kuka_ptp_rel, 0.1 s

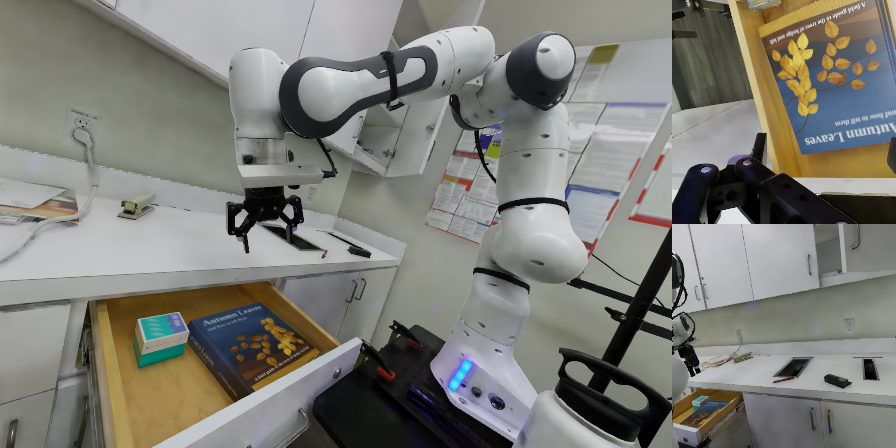R joints 21 15 24 -115 -17 109 70, 397 320 102, -9 -34 -93, 28 89 -35, 88. Camera 23 623 250, 59 -80 -12, -74 -60 31

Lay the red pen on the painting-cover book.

PTP_REL {A1 -2.01, A2 -1.60, A3 -1.64, A4 -2.04, A5 0.76, A6 1.92, A7 -1.54}
GRIP(80.2)
